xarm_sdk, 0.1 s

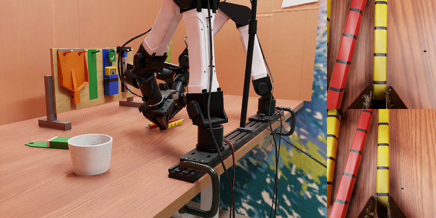R 304 -42 21, 0 61 -79, 100 -2 -1, 13. L 247 73 21, -1 -51 -86, -100 1 1, 13. Camera -320 965 277, 53 -83 -19, -84 -54 0
right.set_servo_cartesian([304.0, -42.0, 21.1, -179.4, -37.4, 88.6])
right.set_gripper_position(116)
left.set_servo_cartesian([246.7, 73.0, 21.0, 179.4, -30.4, -90.4])
left.set_gripper_position(114)

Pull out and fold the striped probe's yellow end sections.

right.set_servo_cartesian([303.8, -41.3, 21.3, -179.9, -37.7, 89.4])
right.set_gripper_position(232)
left.set_servo_cartesian([246.6, 73.2, 20.8, 179.3, -30.3, -90.4])
left.set_gripper_position(233)
